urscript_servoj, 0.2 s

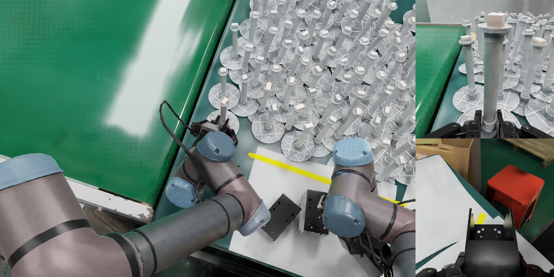R joints 72 -85 125 -109 -120 -54, 337 -414 91, -43 -39 -82, -67 74 0, 63. L joints 41 -58 97 -4 61 -18, 631 -24 61, 83 -22 -51, -25 -97 0, 21. Camera 154 -44 1099, 38 5 -93, 13 -99 0
servoj([1.2621, -1.4885, 2.1740, -1.9051, -2.0993, -0.9354]) # right
rq_move(71) # right
servoj([0.7074, -1.0078, 1.6940, -0.0726, 1.0573, -0.3197]) # left
rq_move(194) # left

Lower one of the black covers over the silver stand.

servoj([1.2626, -1.4890, 2.1738, -1.9064, -2.0989, -0.9349]) # right
rq_move(186) # right
servoj([0.7044, -1.0109, 1.6941, -0.0750, 1.0541, -0.3186]) # left
rq_move(255) # left
